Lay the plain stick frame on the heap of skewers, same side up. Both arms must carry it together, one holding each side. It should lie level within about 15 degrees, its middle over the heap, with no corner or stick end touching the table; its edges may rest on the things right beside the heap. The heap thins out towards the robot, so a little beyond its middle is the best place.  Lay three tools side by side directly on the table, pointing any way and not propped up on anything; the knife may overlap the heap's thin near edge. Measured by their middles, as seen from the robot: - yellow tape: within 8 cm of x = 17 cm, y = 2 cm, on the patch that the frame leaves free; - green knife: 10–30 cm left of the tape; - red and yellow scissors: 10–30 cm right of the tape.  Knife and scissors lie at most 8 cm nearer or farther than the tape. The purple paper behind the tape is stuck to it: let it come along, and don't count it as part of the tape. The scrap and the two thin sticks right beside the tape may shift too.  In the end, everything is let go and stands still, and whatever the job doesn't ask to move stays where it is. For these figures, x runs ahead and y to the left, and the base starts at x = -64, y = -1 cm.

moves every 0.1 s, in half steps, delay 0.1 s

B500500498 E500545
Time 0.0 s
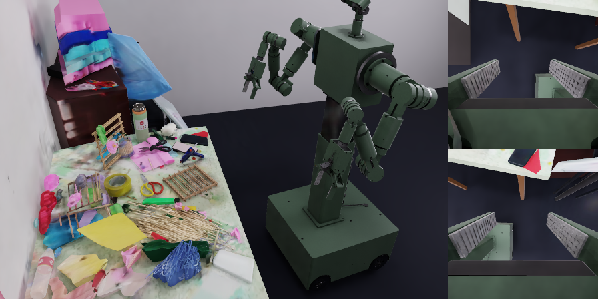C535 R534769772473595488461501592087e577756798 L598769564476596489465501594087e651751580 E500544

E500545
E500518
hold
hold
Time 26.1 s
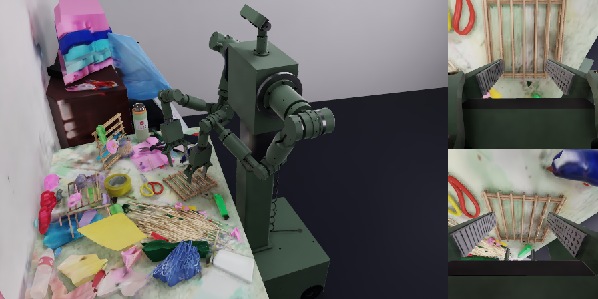C535 R448806662521594472578502563087e491757716 L468807636485597521580500560074e542753584 E500552

R507504494e503498497
hold
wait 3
R501510498502502501495 L500508500
R501520498501502503495 L501518498
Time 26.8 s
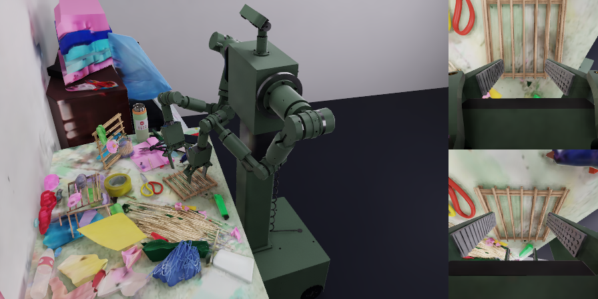C535 R450808660522594472579500561087e492757715 L468807636484597521580500560074e542753584 E500552

R503522499501500503494 L503522499
R503522499504500501500 L503522499
R503522499504500501500 L501522498
R503522499503502503500 L501522498
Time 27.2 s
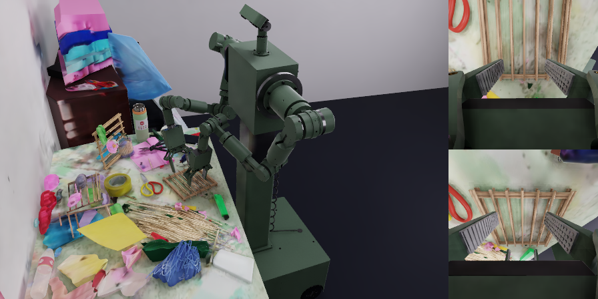C535 R450812660520594474579500561081e494757716 L468812636484597521580500561074e543754583 E500552

R503522499 L503520499
R502524501e498504516 L503522499
R500522500e494504515 L502522501
R499522502 L500522500e515504506
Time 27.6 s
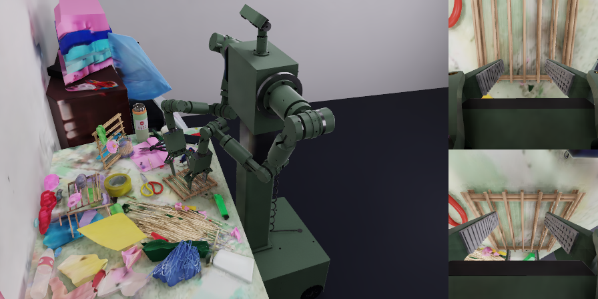C535 R450817659518595474580501560081e495758718 L468816636484597521580500560074e544755582 E500552

R502518501 L501518498e514502507
R502514501 L502514501
R500510500 L502510501
R500508500 L502508501
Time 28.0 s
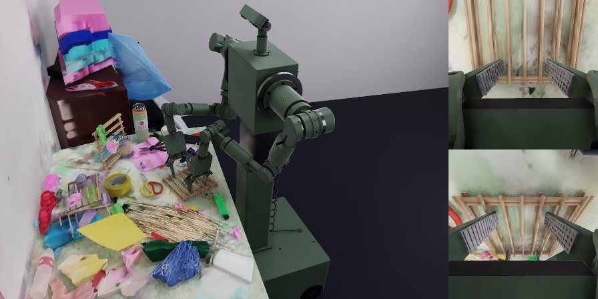C535 R450821659518595474580501560081e496759719 L468820636484597521580500560074e546755583 E500552

R502504501502500501470 L500504500499500502475
R502500501502500501470 L501500498499500502475
R500500500500500500478 L500500500500500500482
R500500500500500500489 L500500500500500500488
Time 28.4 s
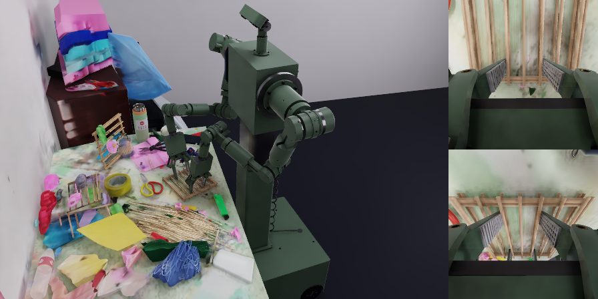C535 R451822660518595475580500560063e496759719 L468821636484596521580501561063e546755583 E500552

R500500500500500500489 L502500501500500500488
R500500500500500500489 L500500500500500500488
R500478500 L500480500
R500458500 L500458500
R496450494 L499450497
R495450492 L498452493
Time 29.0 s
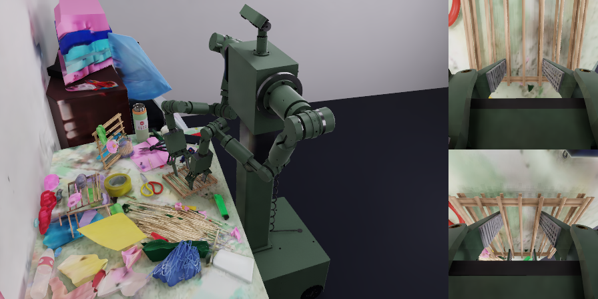C535 R451816659519595475580500560062e495758717 L469815636484596521580500561063e545755583 E500552

R488448468 L490446471
R482442444 L482442446
R478442432e447468459 L478442432
R476446425e444464462 L476446427
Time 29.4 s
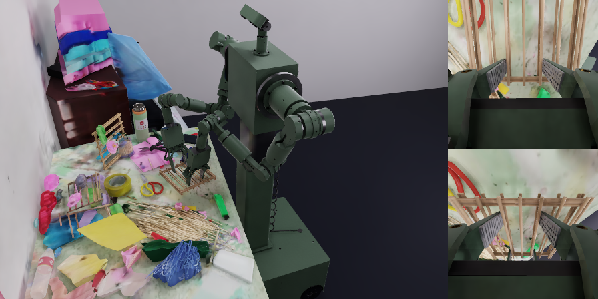C535 R449804651519595475580500560062e488753709 L466803627484597521580500560063e541753582 E500552

R475446425 L476448425
R475446425 L476448425e458490457
R475446423 L475446425e453488448
R475446425 L473446422
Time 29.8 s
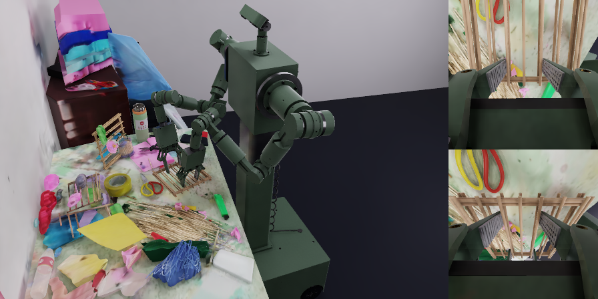C535 R444793634519595475580500560062e477743700 L461792611484596521580500560063e534751576 E500552

R475446425e440436467 L475448423
R475446425e438430471 L475446425
R482470461 L484468458
R495490492 L495492492e491496484
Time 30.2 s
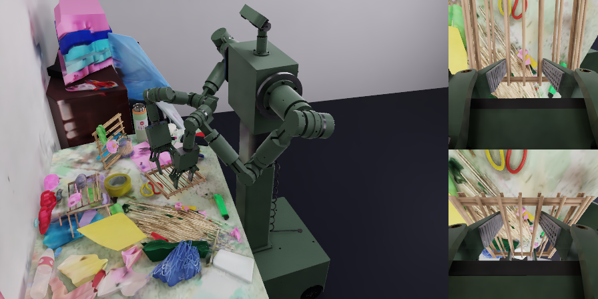C535 R439782619519595475580500560062e467731692 L457781595484596521580501561063e526748569 E500552

Le497500486
hold
hold
hold
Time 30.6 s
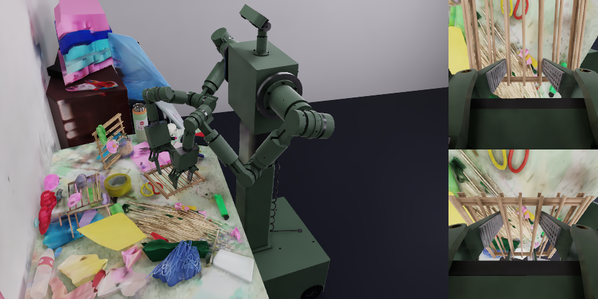C535 R439782618519595475580500560062e466730692 L456781595483596521580501561063e525747567 E500552

R500506496500506500490 L497506490500506500490
R499514491500510500490 L492514482500510500490
R500510494500506500490 L496510488500506500490
R500510494500508500490e491504512 L496510488500508500490
R500514489500512500490e491504514 L492514482500512500490
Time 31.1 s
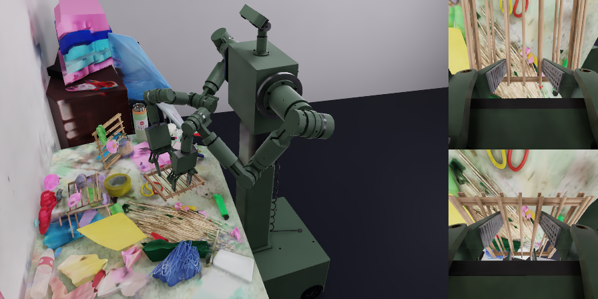C535 R439784617517595474583500556062e467731692 L455783592484596522583501556063e525748564 E500552

R498510495500506500490 L494508487500506500490
R498510493500506500490 L494510487500506500490
R500514489500512500490 L492514482501510498490e494496470
R500510494500508500490 L496508488499508497490e494496476
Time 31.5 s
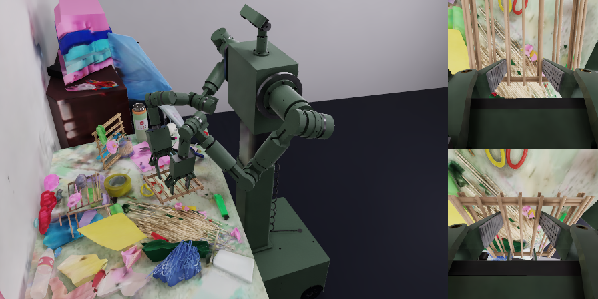C535 R439786614516595473586500550062e466732693 L453786589486596523586501550063e524747560 E500552

R500510494500506500490e490500509 L494510487498506499490
R500514489502510501490e489500511 L492516482500510500490
R498510495502508501490 L494510487500506500490
R500510494500508500490 L494508487500506500490
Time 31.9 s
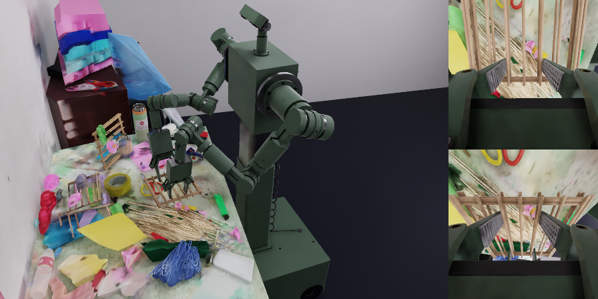C535 R439789612514595472589500545062e466733694 L452788586488596524589500545063e523747556 E500552

R500516489500510500490 L492514482500510500490
R501510492500506500490 L496510488500506500490
R501510492500508500490e491500507 L494510487500508500490
R500514489500512500490e491500507 L492514482500512500490
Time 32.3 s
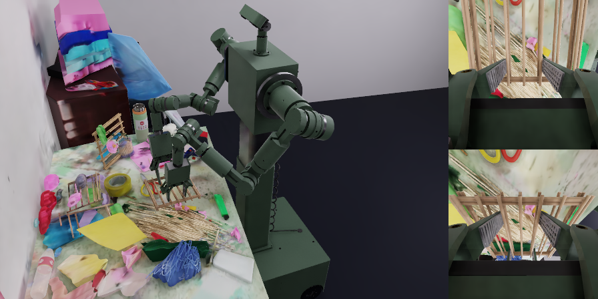C535 R439791610512595471592500540062e467733694 L451790584489596524592500540063e523746553 E500552

R498510495500508500490 L494508487500506500490
R500510494500508500490 L494508487500506500490
R500516489502512501490 L492516482500512500490
R500510494503508499490 L495510490500508500490
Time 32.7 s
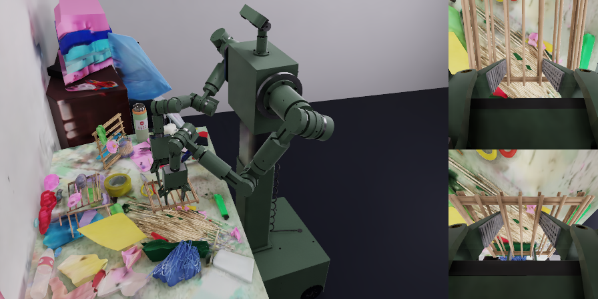C535 R439794608510595470594500533062e467734695 L449793581490596525594501533063e522746550 E500552

R500510494501508498490e490496505 L494508487498506499490
R500514489500512500490e491500507 L490514481498510499490
R498510493500508500490 L493508489500508500490
R501510492500508500490 L495508490501506498490
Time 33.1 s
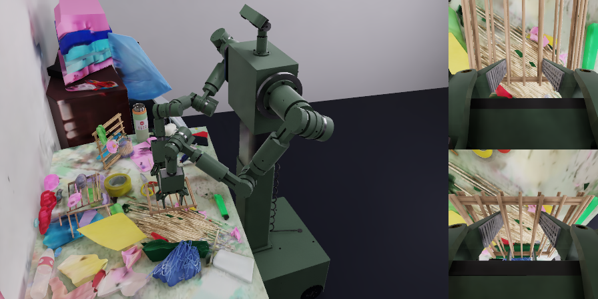C535 R440796606509595470596500528062e466733696 L447795578492596525596501527063e521744547 E500552

R500514489502512501490 L492516482501510498490
R500510494500506500490 L494508487500506500490
R501510492500506500490 L494508487500506500490
R500516487500512500490e493496502 L491514484500510500490
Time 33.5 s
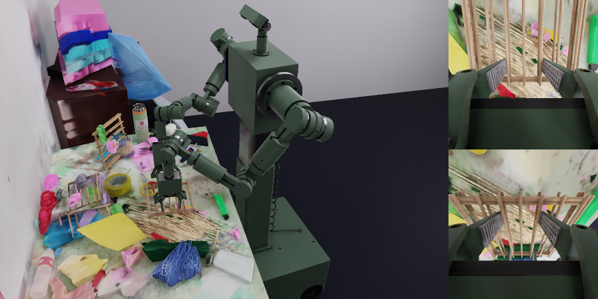C535 R440798604507595469598500521062e468734695 L446798575494596526598500521063e520743545 E500552

R501510492500508500490e487496506 L494510487500506500490
R498510495502506501490 L493508489500506500490
R498514489502510501490 L491514484500510500490
R501516485500514500490 L488516481500512500490
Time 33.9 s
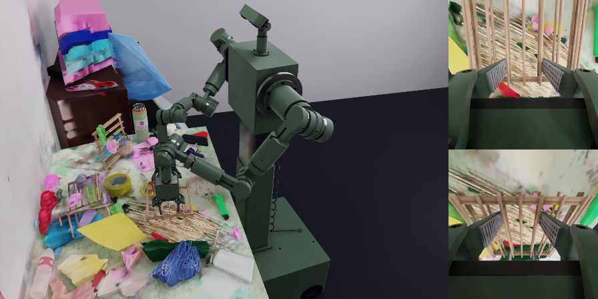C535 R440801601505595469599500515062e467733695 L444801573496596526599500515063e518741542 E500552

R501518485500514500490 L488516481500512500490
R501518485500512500490 L491516479500512500490
R501516485500514500490e496490494 L491516479498512499490
R501516485501514498490e494488493 L490516481498512499490
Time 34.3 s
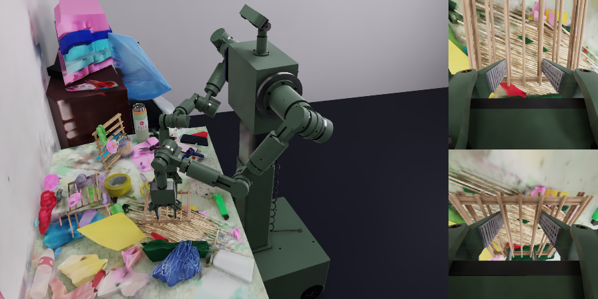C535 R441805598502595468600500505062e469733693 L442804569498596527600501505063e516738540 E500552

R499518487502512501490 L487514482500512500490
R501518485500514500490 L490518481501512498490
R503520486500512500490 L491518484501510498490
R500522494502506501490 L493518489
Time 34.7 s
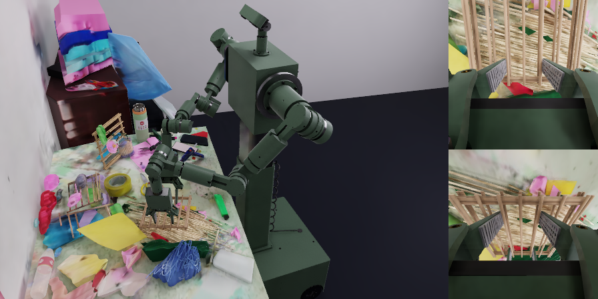C535 R441809594499595468600500496062e470731691 L439808565501596527600500496063e513734538 E500552

R498524499e492492499 L500524496
R497520501e488496504 L501520498
R497516503 L501516498
R499512502 L501510498
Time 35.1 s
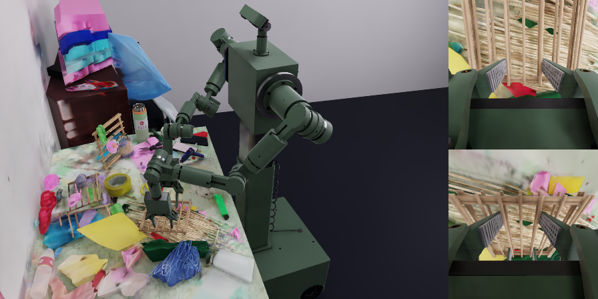C535 R441813593498595469600500494062e470730690 L439812564501596527600500494063e512733538 E500552

R499510502 L501508498
R499506502500500500515 L500504500500500500514
R499502502500500500515 L502500501500500500514
R499500502500500500512 L501500498500498500512
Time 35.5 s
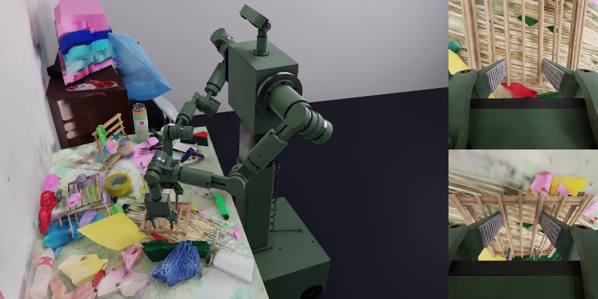C535 R440815594498595469600500494067e470730690 L439814564502596527600500494067e513734538 E500552

R502500501500500500505
hold
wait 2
R499476502 L501476498
R496452505 L503450497
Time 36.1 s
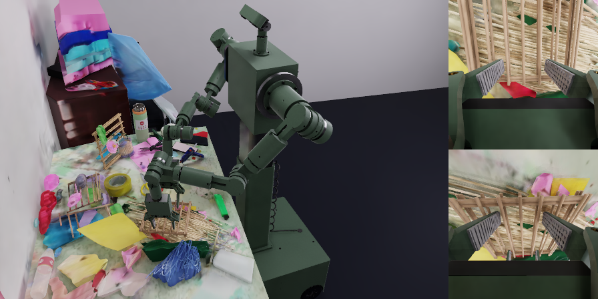C535 R441814594498595469600500494074e469731691 L439813564502596527600500494074e513734537 E500552

R471440532e456500533 L520440465
R449434558e443506551 L536436432
R438438569500500500507 L544440421
R438440569500500500507 L545442419
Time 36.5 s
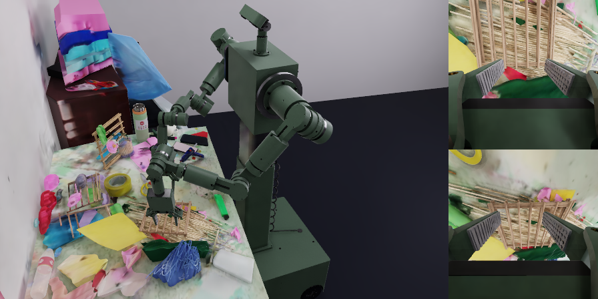C535 R435803601498595469600500494074e462731697 L444802557502596527600500494074e515734532 E500552

R437440571500500500509 L545442419
R438440569500500500507 L544442421
R463464537497502501505 L524466453
R490490509e503506503 L504492489
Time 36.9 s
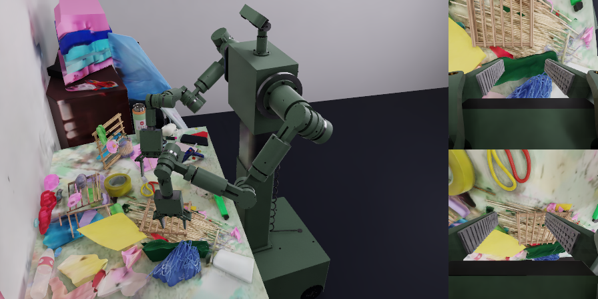C535 R421789617498595469600500494082e452731707 L454788539502596527600500495074e521734521 E500552

Re509504493
hold
hold
hold
